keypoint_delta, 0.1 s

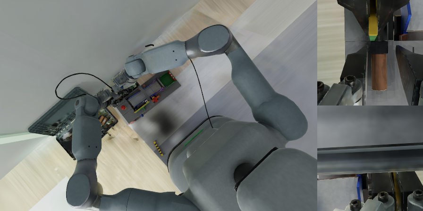R -219 995 129, -39 87 -30, -62 0 79, 4. L -230 1029 111, 31 92 23, 60 0 -80, 23. Camera 1283, 0 100 6, 100 0 0

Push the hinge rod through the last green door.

R500500500497500503503500496 L481500487493502501498502493
